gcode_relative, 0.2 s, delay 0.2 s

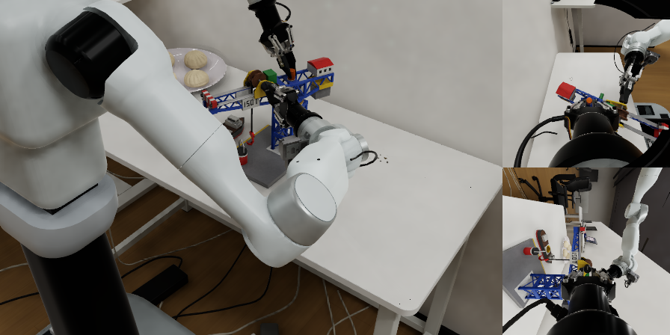R 510 -124 247, 43 90 0, 0 0 100, 22. L 617 -118 237, 0 -50 -87, -100 1 0, 18. Camera -436 -816 919, 62 49 -61, 62 -79 0

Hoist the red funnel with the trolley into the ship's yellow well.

T1 G91 G1 X-4.6 Y2.0 Z-0.1 A0.2 B0.1 C0.0 S20.0
T2 G91 G1 X0.0 Y0.0 Z0.0 A0.0 B0.0 C0.0 S14.5
